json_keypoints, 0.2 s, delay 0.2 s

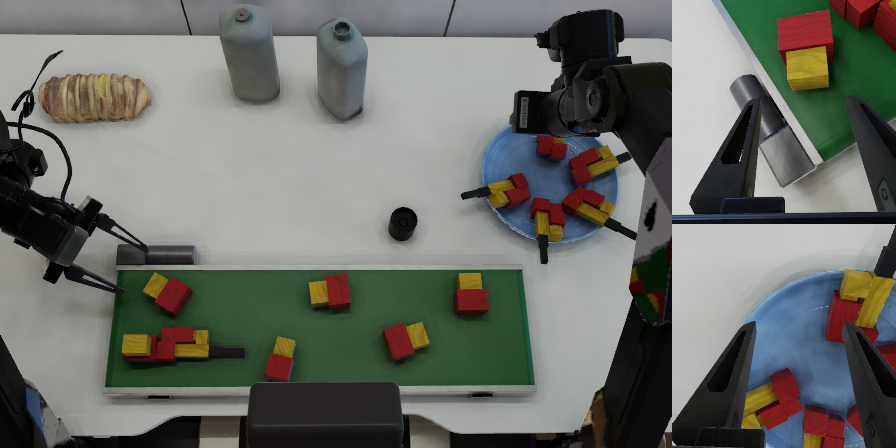R 447 -282 85, 40 5 -91, -1 -100 -6, 54. L 240 249 73, -30 -77 -56, -85 48 -21, 55. Camera 1 2 865, 35 -2 -94, 0 -100 2
{"right": {"points": [398.2, -288.6, 195.2, 446.9, -245.3, 87.8, 446.1, -319.5, 83.2]}, "left": {"points": [275.4, 341.8, 140.8, 207.7, 267.3, 65.5, 272.0, 231.1, 81.1]}}

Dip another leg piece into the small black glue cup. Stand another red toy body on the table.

{"right": {"points": [400.8, -309.6, 195.9, 451.2, -271.8, 87.3, 444.0, -345.6, 83.6]}, "left": {"points": [275.4, 341.8, 140.8, 207.3, 267.5, 65.4, 272.3, 230.9, 81.2]}}
